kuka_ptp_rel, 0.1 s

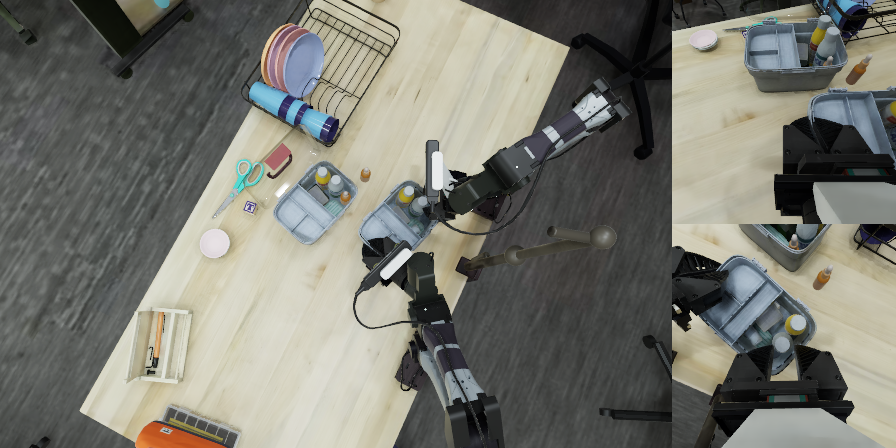R joints 60 50 40 -52 19 29, 166 -86 122, 50 22 -83, 43 -90 2, 36. L joints -51 52 14 4 -26 -17, 245 75 91, 81 -29 -51, -35 -94 -1, 5. Camera 239 257 1244, 9 -16 -98, -90 -45 -1

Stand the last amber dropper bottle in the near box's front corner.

R: PTP_REL {A1 -3.79, A2 3.80, A3 4.71, A4 -2.19, A5 -2.91, A6 -4.02}
R: GRIP(35.1)
L: GRIP(0.0)
